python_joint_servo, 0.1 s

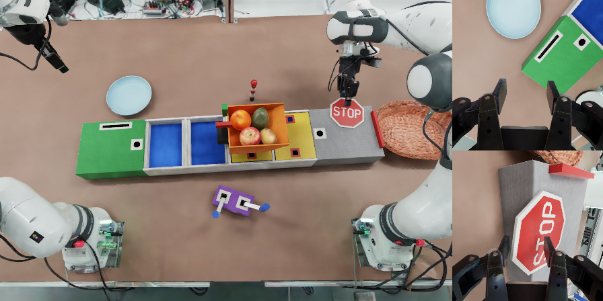R joints 8 38 -1 -94 3 88 94, 463 -445 92, -71 -4 -71, -71 -3 71, 48. L joints -36 -25 27 -125 11 103 37, 435 513 391, -1 -1 -100, -75 -66 1, 50. Camera -80 9 1036, 34 2 -94, -1 -100 -2
right.servo_j([0.145, 0.657, -0.018, -1.642, 0.056, 1.537, 1.649])
right.gripper.move(0.048)
left.servo_j([-0.624, -0.444, 0.474, -2.184, 0.190, 1.794, 0.646])
left.gripper.move(0.050)

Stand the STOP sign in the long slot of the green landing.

right.servo_j([0.145, 0.663, -0.017, -1.635, 0.057, 1.527, 1.650])
right.gripper.move(0.007)
